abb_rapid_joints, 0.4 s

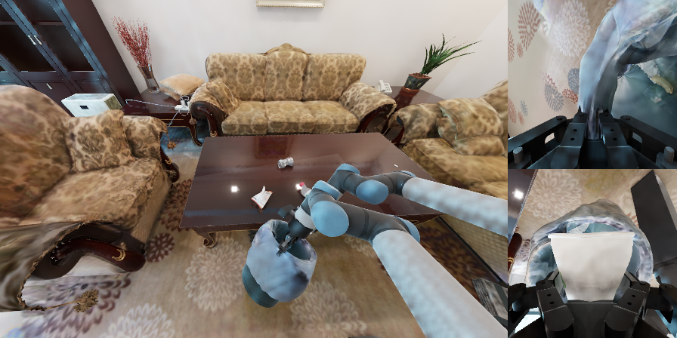R joints -171 -64 94 -91 -50 49, 468 158 654, -47 58 -67, -78 -63 1, 63. L joints -202 -88 116 -82 -73 -67, 359 294 677, -41 48 -77, 49 -60 -63, 6. Camera 208 405 1285, 69 -4 -72, -5 -100 1
T_ROB_R: MoveAbsJ [-171.1,-63.8,94.2,-91.1,-49.8,49.3], vmax, fine, tool0;
T_ROB_R: g_MoveTo 63.0;
T_ROB_L: MoveAbsJ [-201.5,-88.4,116.1,-82.1,-72.7,-67.1], vmax, fine, tool0;
T_ROB_L: g_MoveTo 5.7;

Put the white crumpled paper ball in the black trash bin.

T_ROB_R: MoveAbsJ [-167.7,-62.7,94.7,-90.3,-45.2,48.8], vmax, fine, tool0;
T_ROB_R: g_MoveTo 22.9;
T_ROB_L: g_MoveTo 0.0;
